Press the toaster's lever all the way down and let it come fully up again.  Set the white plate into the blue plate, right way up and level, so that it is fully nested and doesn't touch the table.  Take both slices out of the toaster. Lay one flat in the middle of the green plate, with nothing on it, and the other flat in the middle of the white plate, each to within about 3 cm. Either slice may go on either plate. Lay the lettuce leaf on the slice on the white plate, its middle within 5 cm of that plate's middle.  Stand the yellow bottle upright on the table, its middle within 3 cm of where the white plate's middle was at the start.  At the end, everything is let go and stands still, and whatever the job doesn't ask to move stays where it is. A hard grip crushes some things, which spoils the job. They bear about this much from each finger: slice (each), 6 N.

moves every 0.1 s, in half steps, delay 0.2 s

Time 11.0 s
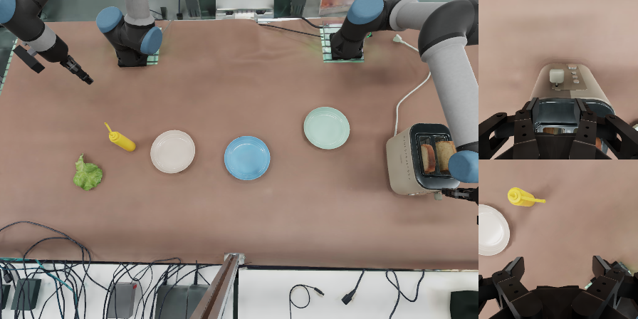C576 R358677371502600499425502566085 L670709275501597523400500504050

L502482502496500500514
L502484502
L502484500
L502488500
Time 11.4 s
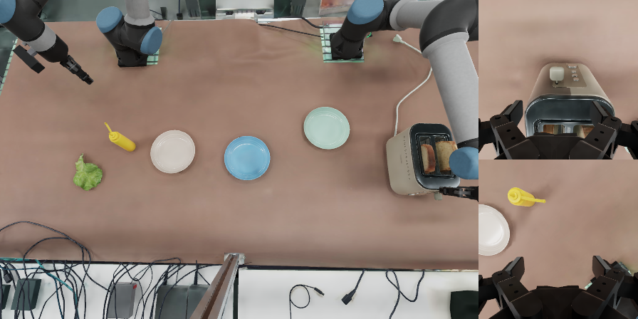C576 R358677371502600499425502566085 L670708276501598522400500504084

L502492500
hold
hold
hold
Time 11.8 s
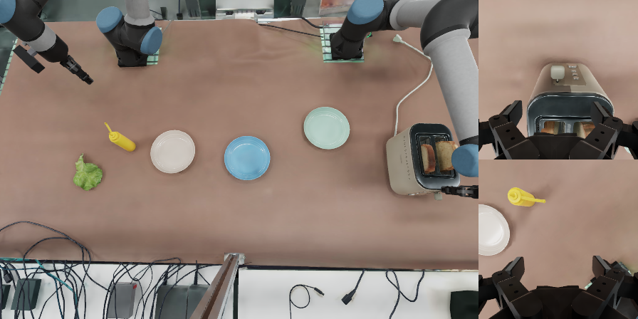C576 R358677371502600499425502566085 L670706276501598520400500504085

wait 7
R502502494502498502500
R506508478504492504500
R518520450510480510500
R534534416514468516500
R560556382518456524500
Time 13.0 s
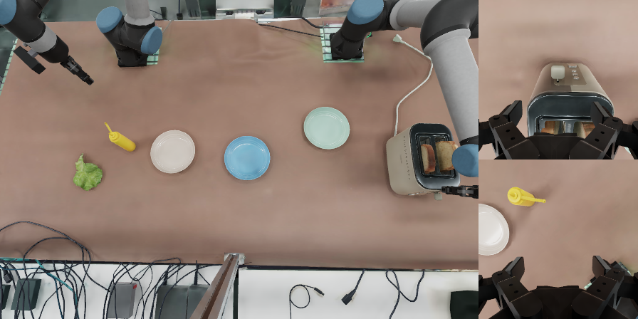C576 R358677370502600500424501565085 L671706276501598521400500504085

R594580350522444532500
R636610330522434540500
R620594362516446532500
R658618360514440536500
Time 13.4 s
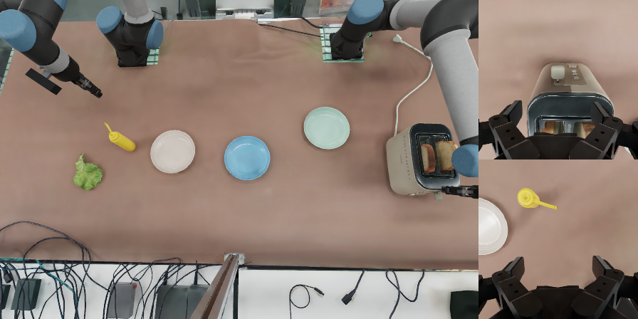C576 R364683358492599507415490551085 L671706276501598521400500504085

R700644368510436540500
R668620398508448532500
R710648405506442538500
R662612436502458528500
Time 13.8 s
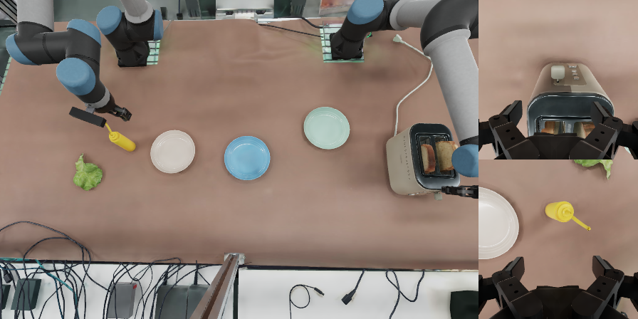C576 R381697340475596510408473527085 L671706276501598521400500504085

R700640446500450532500
R730664463498444534500
R690636476498454528500
R706652493496450530500
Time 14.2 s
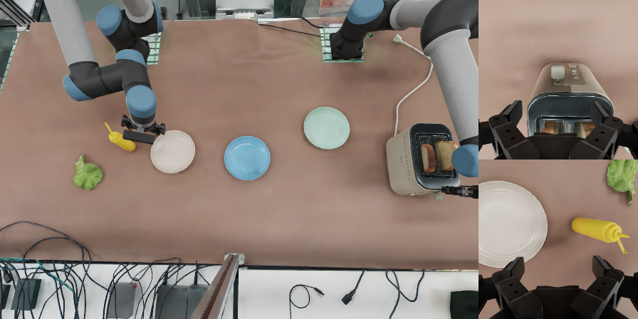C576 R400710332462592506408462509085 L671706276501598521400500504085

R700650512494452528500
R688644524494456526500
R654618526494464520500
R606582520496476514500
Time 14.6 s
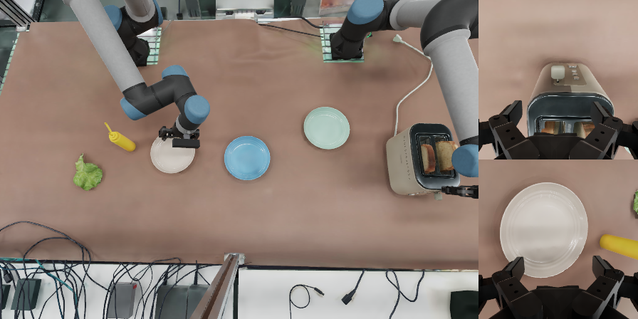C576 R428730329449586495415449489085 L671706276501598521400500504085

R564550514496486508500
R534528506498492504500
R518514502
R508506500
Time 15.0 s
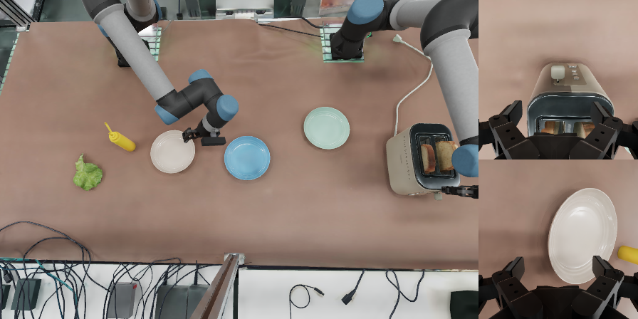C576 R442742332445582487420443480085 L671706276501598521400500504085

R506504500
hold
hold
hold
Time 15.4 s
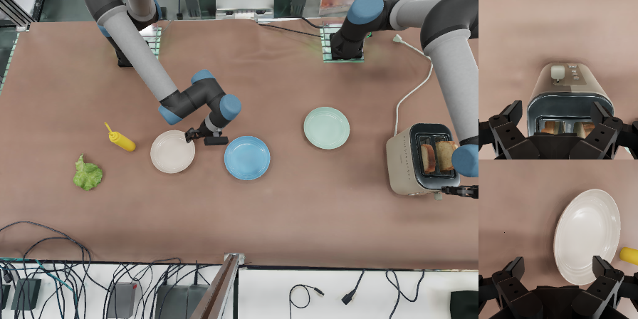C576 R444743332444582486421443479085 L671706276501598521400500504085

hold
hold
hold
R498506498500500500460
R496516498500500500460
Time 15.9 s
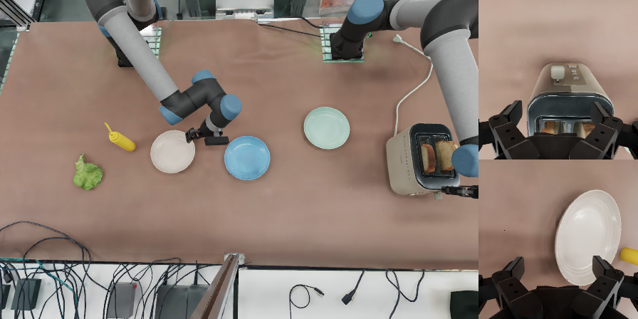C576 R444743332444582486421443479085 L671706276501598521400500504085

R490524496500500500460
R482534494
R476538494500502500460
R472542494500502500466
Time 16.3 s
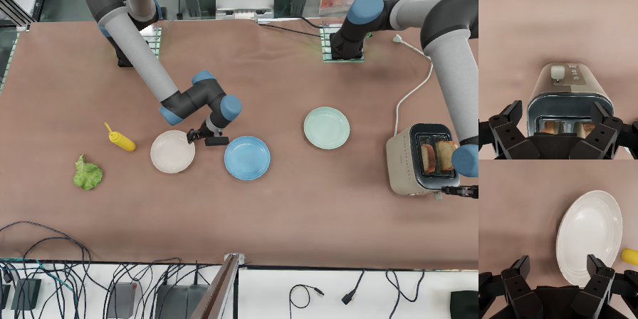C576 R444744332445582485421443479065 L671706276501598521400500504085

R470542494500502500479
R468542494500500500479
R470540494500500500491
R474534494
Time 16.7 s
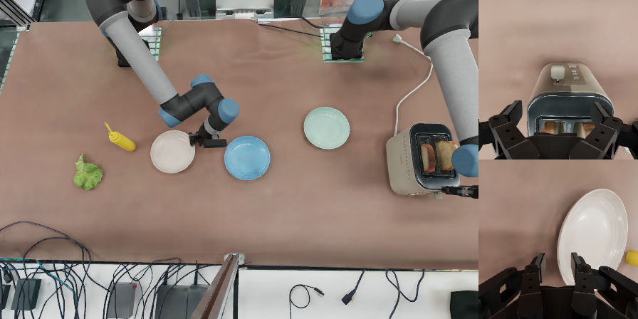C576 R442748331445582485421443479033 L671706276501598521400500504085

R480524496
R486516498
R490510500502500502476
R492506502502500502476
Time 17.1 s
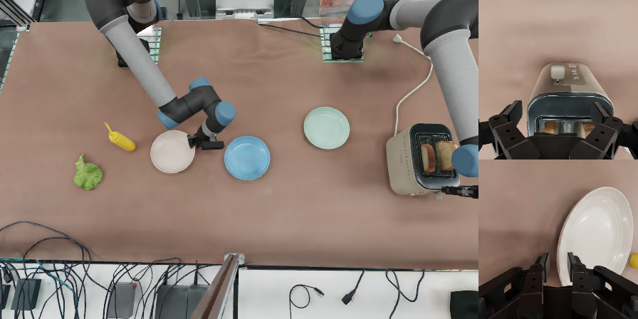C576 R439752331445582485421443479024 L671706276501598521400500504085

R494504502502500502476
R496502502
R498500502500500500489
hold
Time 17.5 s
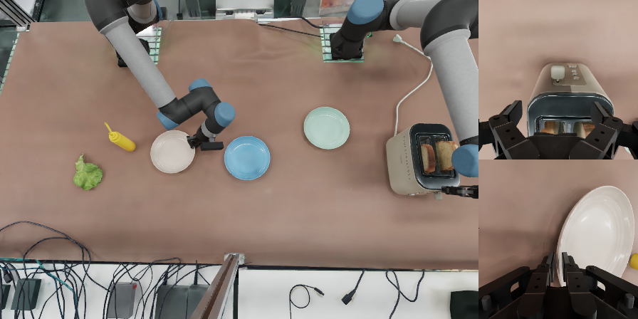C576 R438754330445582485421443479011 L671706276501598521400500504085

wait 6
R504488500
R506476500
R510466498
R514454498
R518448496
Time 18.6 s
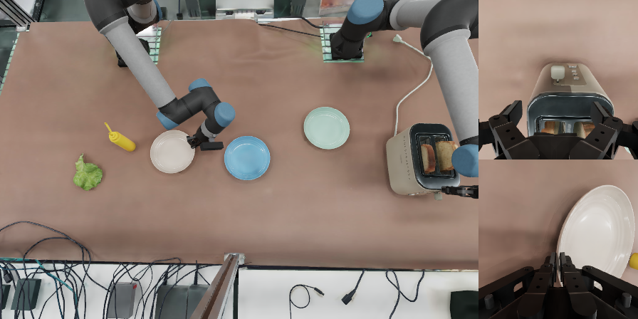C576 R438753331444582486421442479004 L671706276501598521400500504085

R520444496
R522442496
R520452496
R516462496
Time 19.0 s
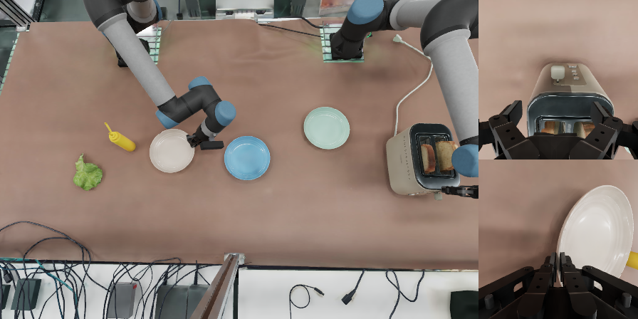C576 R439749331444581486421442478004 L671706276501598521400500504085

R514472496
R512480498
R510484498
R510486498
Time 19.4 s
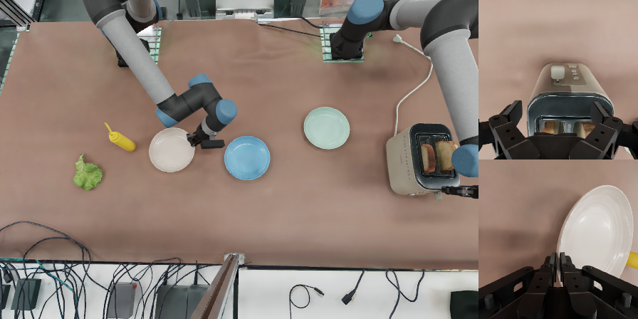C576 R440746330444581486421442478004 L671706276501598521400500504085

R506490498
R504494498
hold
hold
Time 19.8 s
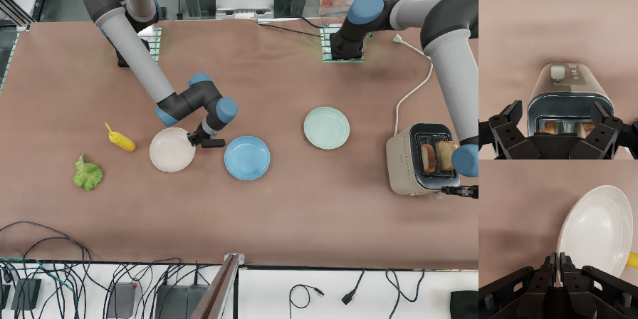C576 R441744330444582485421443479004 L671706276501598521400500504085

hold
R498504502
R498504502
R498504500
R498504500
R498504500
R498504502
R498504502
R516502498502494500496
R564498492502478498496
R636492486502454496496
R716484487502428496496
